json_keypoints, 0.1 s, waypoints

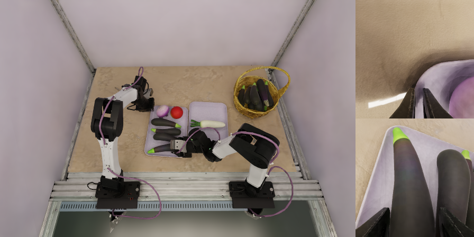R 202 51 31, 22 81 -54, 94 -2 35, 50. L 434 181 19, 17 -29 -94, -8 -96 28, 11. Camera -158 18 954, 49 1 -87, 0 -100 -1
{"right": {"points": [176.5, -46.7, 95.2, 169.6, 51.6, 18.3, 235.3, 50.4, 42.9]}, "left": {"points": [413.4, 215.6, 131.9, 432.4, 166.1, 23.2, 434.8, 196.0, 14.5]}}

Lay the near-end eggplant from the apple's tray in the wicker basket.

{"right": {"points": [176.0, -47.2, 92.9, 167.7, 50.6, 15.3, 233.9, 50.1, 39.8]}, "left": {"points": [409.5, 216.2, 119.7, 425.0, 177.1, 6.9, 426.3, 196.4, 2.1]}}
